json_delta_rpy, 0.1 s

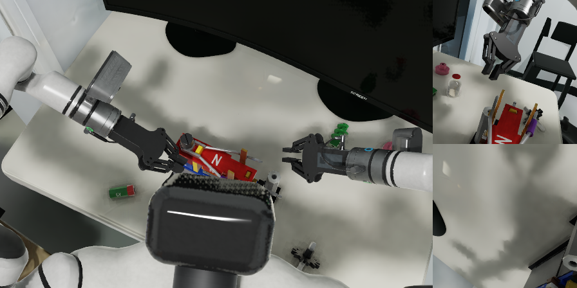R 324 -114 179, 30 71 -63, -86 -9 -51, 12. L 268 89 204, -25 -86 -45, -95 12 29, 12. Camera -44 -20 981, 42 5 -91, 13 -99 0

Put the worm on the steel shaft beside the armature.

{"right": {"position": {"x": 4.8, "y": -5.8, "z": -1.9}, "rotation": {"roll": -5.1, "pitch": -5.1, "yaw": 5.6}}, "left": {"position": {"x": -14.7, "y": 15.2, "z": -3.1}, "rotation": {"roll": 0.4, "pitch": 5.0, "yaw": 3.2}}}
